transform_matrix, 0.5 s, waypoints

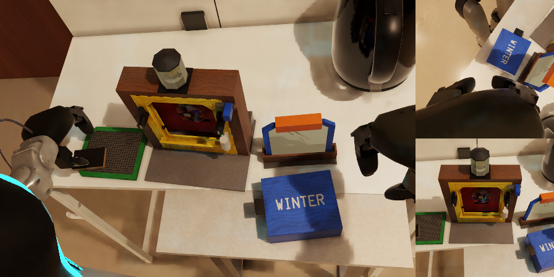R 253 -266 188, -25 26 -93, 75 67 -2, 26, tips -30 66 127, -26 99 122, -56 44 54. L 312 245 60, 9 -17 -98, 97 22 5, 53, tips 9 53 133, 6 114 136, 43 41 59. Camera 22 -196 708, 44 27 -86, 21 -96 -20
right matrix: -0.619 0.745 -0.249 0.253 0.700 0.667 0.256 -0.266 0.357 -0.016 -0.934 0.188; gripper: 0.026; thumb: -0.030 0.066 0.127; index: -0.026 0.099 0.122; middle: -0.056 0.044 0.054
left matrix: -0.203 0.975 0.091 0.312 0.961 0.217 -0.173 0.245 -0.188 0.052 -0.981 0.060; gripper: 0.053; thumb: 0.009 0.053 0.133; index: 0.006 0.114 0.136; middle: 0.043 0.041 0.059

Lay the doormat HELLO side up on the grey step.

right gripper: 0.033
left matrix: -0.250 0.968 0.027 0.303 0.952 0.251 -0.173 0.255 -0.175 -0.018 -0.984 0.047; gripper: 0.061
